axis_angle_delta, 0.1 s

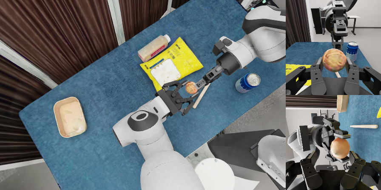R 408 -84 219, -3 97 -24, -2 -24 -97, 68. L 420 -63 192, -1 -97 -26, -100 0 0, 45. Camera 362 194 1007, 17 -12 -98, -57 -82 0

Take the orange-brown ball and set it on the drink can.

right position: 0.7 0.5 -1.7; rotation: -0.51 -0.52 -0.69 2.9; gripper: 6.8
left rotation: 0.08 0.20 -0.98 0.1; gripper: 0.5
